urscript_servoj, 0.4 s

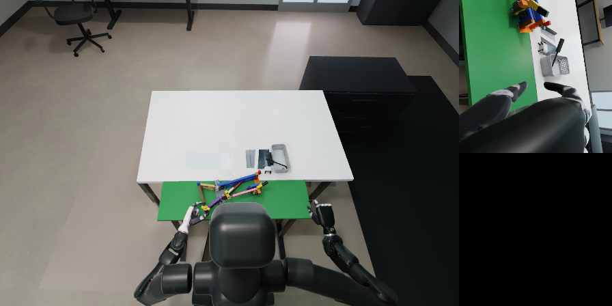R joints 26 -72 11 -30 -13 11 -44, 314 -377 172, 76 39 -52, 61 -14 78, 23, tips 2 91 166, 2 134 185, -10 96 122, -27 101 119, -48 106 117. L joints 5 34 -26 -22 -27 6 16, 350 138 73, 31 -95 1, 95 31 -2, 55, tips -5 91 166, -4 161 173, 7 110 114, 24 113 115, 42 111 114. Camera -88 40 1249, 56 -3 -83, -4 -100 1
servoj([0.4521, -1.2510, 0.1986, -0.5244, -0.2335, 0.1996, -0.7616]) # right
rq_move(191) # right
set_thumb([0.002, 0.091, 0.166]) # right
set_index([0.002, 0.134, 0.185]) # right
set_middle([-0.010, 0.096, 0.122]) # right
set_ring([-0.027, 0.101, 0.119]) # right
set_little([-0.048, 0.106, 0.117]) # right
servoj([0.0797, 0.5978, -0.4512, -0.3801, -0.4626, 0.1048, 0.2755]) # left
rq_move(108) # left
set_thumb([-0.005, 0.091, 0.166]) # left
set_index([-0.004, 0.161, 0.173]) # left
set_middle([0.007, 0.110, 0.114]) # left
set_ring([0.024, 0.113, 0.115]) # left
set_little([0.042, 0.111, 0.114]) # left

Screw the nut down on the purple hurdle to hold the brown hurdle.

rq_move(184) # right
set_thumb([0.002, 0.092, 0.166]) # right
servoj([0.0560, 0.6310, -0.4572, -0.3659, -0.4765, 0.0927, 0.2570]) # left
rq_move(255) # left
set_thumb([-0.004, 0.102, 0.164]) # left
set_index([-0.003, 0.147, 0.172]) # left
